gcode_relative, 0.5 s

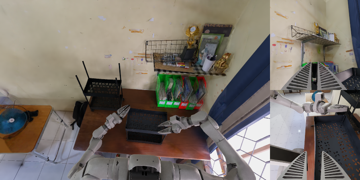R 335 -139 371, 1 71 -71, 100 -5 -3, 39. L 523 128 358, 69 -68 26, -70 -71 0, 12. Camera -103 43 1389, 62 3 -78, 7 -100 2

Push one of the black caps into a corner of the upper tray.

T1 G91 G1 X0.0 Y0.0 Z0.0 A0.0 B0.0 C0.0 S39.7
T2 G91 G1 X-1.3 Y-0.7 Z-14.2 A0.0 B0.0 C0.0 S5.8
